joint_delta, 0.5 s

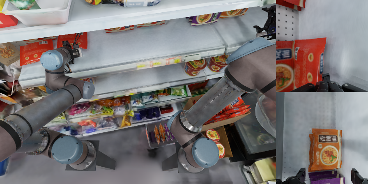R joints 33 -65 94 -175 -26 -121, 680 -664 136, 95 20 -24, -24 -4 -97, 88. L joints 73 -101 137 -174 -69 -108, 534 387 25, 77 16 -62, -61 -12 -79, 0. Camera -97 -25 678, 48 3 -87, 2 -100 -2

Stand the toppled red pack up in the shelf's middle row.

L504519488494500500499
